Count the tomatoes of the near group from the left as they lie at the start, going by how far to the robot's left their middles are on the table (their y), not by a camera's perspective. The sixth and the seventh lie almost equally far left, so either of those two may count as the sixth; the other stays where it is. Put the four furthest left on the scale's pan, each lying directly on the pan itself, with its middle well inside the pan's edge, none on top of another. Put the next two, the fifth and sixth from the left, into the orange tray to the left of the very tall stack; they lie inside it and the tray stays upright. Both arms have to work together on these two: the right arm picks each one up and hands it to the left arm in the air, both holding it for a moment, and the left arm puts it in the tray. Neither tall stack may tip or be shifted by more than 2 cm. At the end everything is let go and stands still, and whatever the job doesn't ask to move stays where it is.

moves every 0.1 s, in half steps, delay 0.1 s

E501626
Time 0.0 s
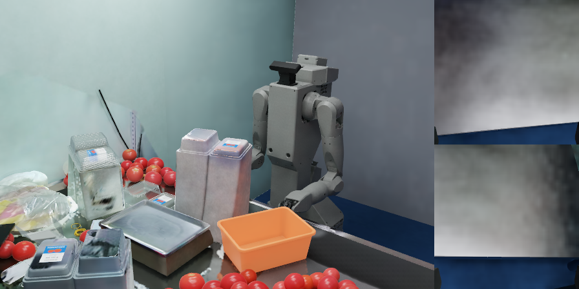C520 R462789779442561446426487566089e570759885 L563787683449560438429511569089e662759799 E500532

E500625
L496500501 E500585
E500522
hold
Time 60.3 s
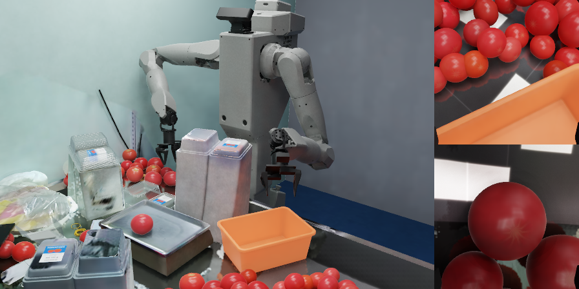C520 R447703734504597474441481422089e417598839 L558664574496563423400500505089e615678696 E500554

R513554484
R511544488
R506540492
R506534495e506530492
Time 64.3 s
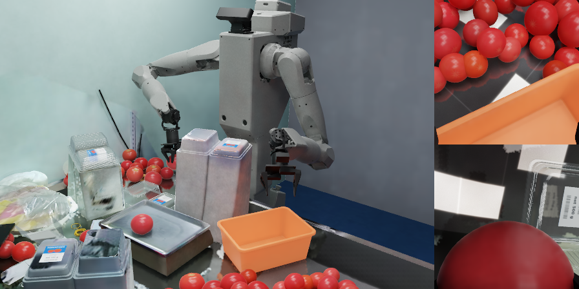C520 R458689703511596475450484415066e410615814 L558664574496563423400500506089e615678696 E500554

R485480435497494500490
R475480420496494498490
R491478440494494499490
R485480447496494498490
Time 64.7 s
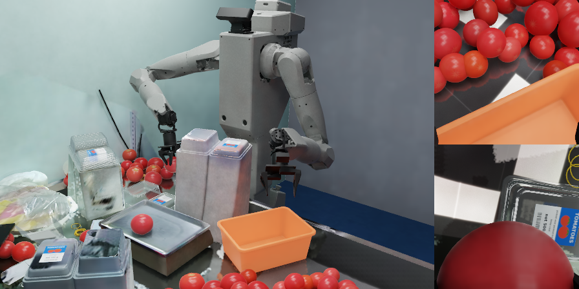C520 R456688691513596474453483413066e409618805 L558664574496563423400500506089e615678696 E500554

R478486445499492496490
R458488428499492498490
R471484443496494501490
R474482449494494499490e500506469
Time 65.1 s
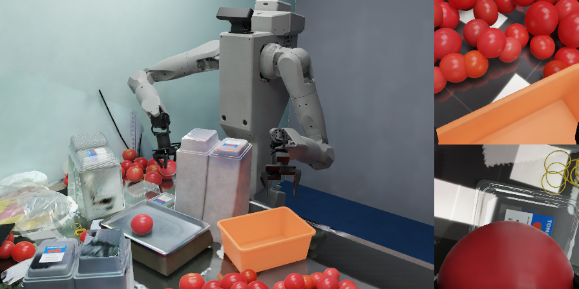C520 R452688683516596476457485411066e408619797 L558664574496563423400500505089e615678696 E500554

R472488450497492497490e502508467
R452494439497492497490
R469494456
R467484454497494500490
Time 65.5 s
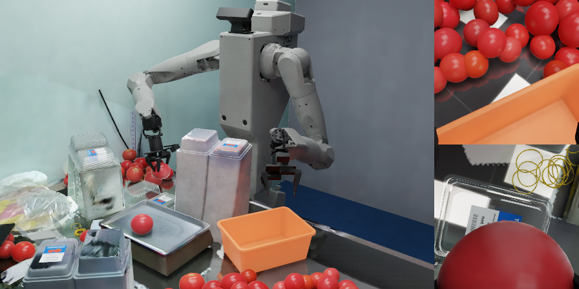C520 R444687672518595475462483409066e408621790 L558664574496563423400500505089e615678696 E500554

R464486450497492497490
R448490437496492498490
R465488454
R472484453497496500490
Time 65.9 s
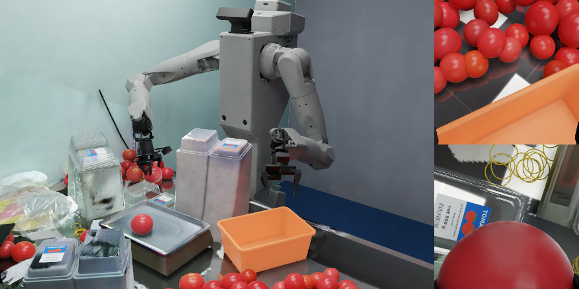C520 R436687663520595475466483408066e408621783 L558664574496563423400500505089e615678696 E500554

R471486446497492497490
R458488431497492497490
R471484449497494497490
R481482446497494497490e509506454
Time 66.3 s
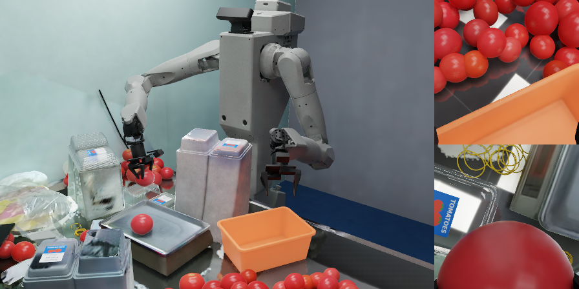C520 R429687654523594475470483406066e408621775 L558664574496563423400500505089e615678696 E500554

R486484436496492495490e512508443
R479490421496492498490
R492490447496494498490
R504480442497494497490
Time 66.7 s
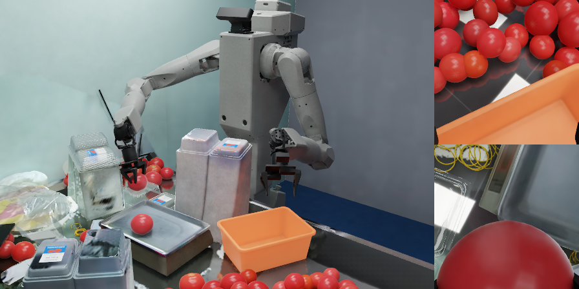C520 R425687645525594476473483405066e410623766 L558664574496563423400500506089e615678696 E500554

R512480433497492497490
R506482417496492498490
R514480439496494498490
R532478445497494497490
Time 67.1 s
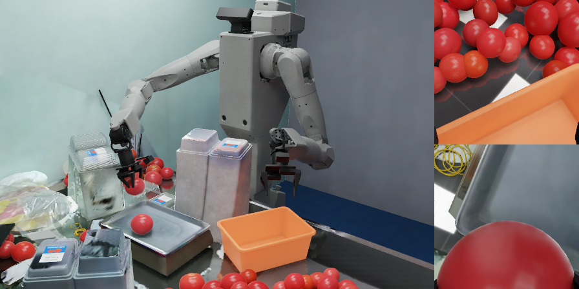C520 R425687633527593476478482404066e413623754 L558664574496563423400500506089e615678696 E500554

R541482443497492497490
R542484434497492497490
R536482452496494498490
R545478455497494497490
